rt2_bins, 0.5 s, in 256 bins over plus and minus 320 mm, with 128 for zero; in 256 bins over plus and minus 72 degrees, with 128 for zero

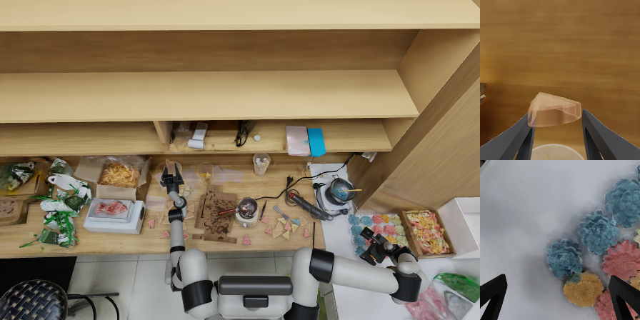R 237 -549 83, 23 24 -94, 71 -71 -1, 89. L 595 366 214, 96 16 25, 16 -99 1, 41. Camera -114 45 1346, 55 -1 -83, 0 -100 1

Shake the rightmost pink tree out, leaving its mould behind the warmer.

0 128 128 128 128 128 128 2 128 128 128 128 128 128 149
